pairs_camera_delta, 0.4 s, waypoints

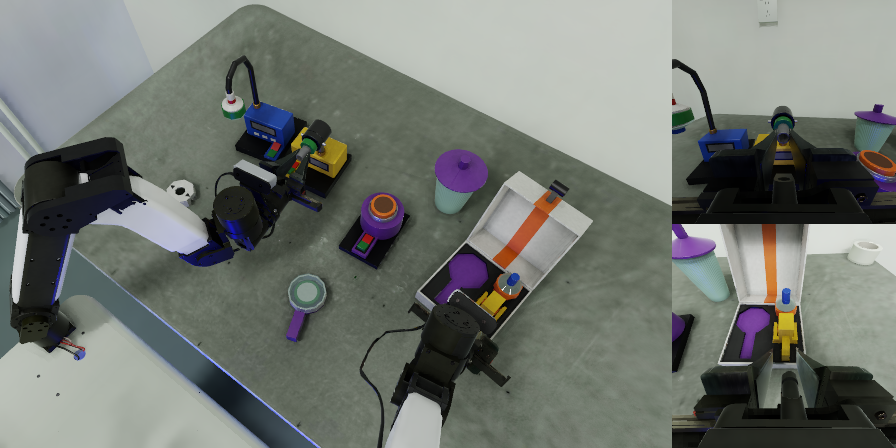R 220 164 781, 53 -17 83, 72 60 -34, 30. L -62 -120 865, 49 -76 42, 87 42 -25, 17. Camera 821, 0 -50 -87

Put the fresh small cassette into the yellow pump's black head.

R: position x=-8 y=+3 z=-12 rotation rx=-0.6 ry=+0.6 rz=+0.3 grip=-1 | L: position x=+0 y=+0 z=+0 rotation rx=+0.0 ry=-0.2 rz=+0.1 grip=-15
